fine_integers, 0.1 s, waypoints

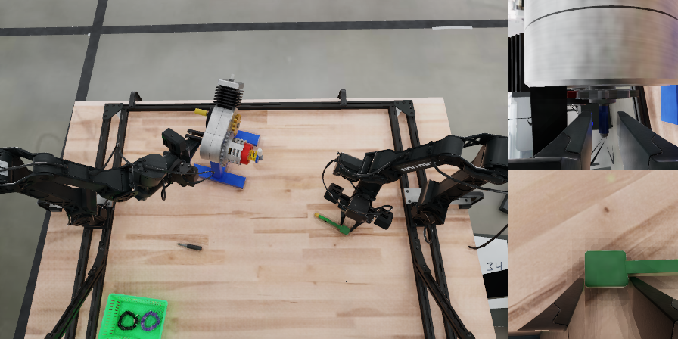R -24 -254 15, -55 29 -78, 51 86 -3, 26. L 172 167 156, 76 -60 -26, -26 8 -96, 15. Camera -276 -16 1053, 38 2 -92, 0 -100 -3
-2401,-25442,1480,-6686,-23870,-1881,2645,17223,16689,15623,-10479,19044,-15315,1454

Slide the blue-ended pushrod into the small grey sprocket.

-2444,-25379,2479,-6270,-24260,-2029,3321,13746,17965,14877,-11005,20771,-14652,2016
